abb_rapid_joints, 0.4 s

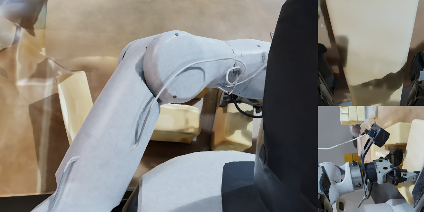R joints -122 -27 136 -105 54 6 64, 374 -349 250, 56 80 -23, 0 -28 -96, 109. L joints -22 -117 25 -61 -63 53 -39, 342 -211 94, 15 -9 -98, -32 -95 4, 97. Camera 11 200 847, 39 -21 -90, -8 -98 20
T_ROB_R: MoveAbsJ [-122.4,-26.7,136.2,-105.1,54.1,5.7,63.5], vmax, fine, tool0;
T_ROB_R: g_MoveTo 108.5;
T_ROB_L: MoveAbsJ [-22.2,-116.8,24.6,-61.2,-63.4,53.1,-38.8], vmax, fine, tool0;
T_ROB_L: g_MoveTo 97.1;

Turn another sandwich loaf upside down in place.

T_ROB_R: MoveAbsJ [-121.7,-25.3,133.9,-104.7,55.3,4.7,62.9], vmax, fine, tool0;
T_ROB_R: g_MoveTo 109.7;
T_ROB_L: MoveAbsJ [-29.7,-112.4,24.7,-66.7,-63.9,48.4,-42.8], vmax, fine, tool0;
T_ROB_L: g_MoveTo 97.5;
